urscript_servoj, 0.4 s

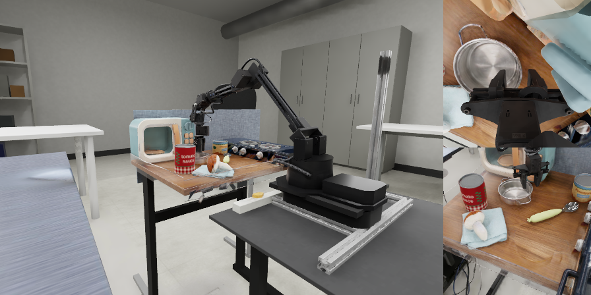R joints 4 42 -27 2 75 143, 445 39 45, -2 0 -100, 67 -74 -1, 33. Camera -323 506 208, 79 -59 -17, -60 -80 1
servoj([0.0766, 0.7378, -0.4782, 0.0263, 1.3116, 2.4892])
rq_move(107)

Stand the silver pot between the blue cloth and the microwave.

servoj([0.0690, 0.4568, -0.2885, 0.0257, 1.3806, 2.4853])
rq_move(101)
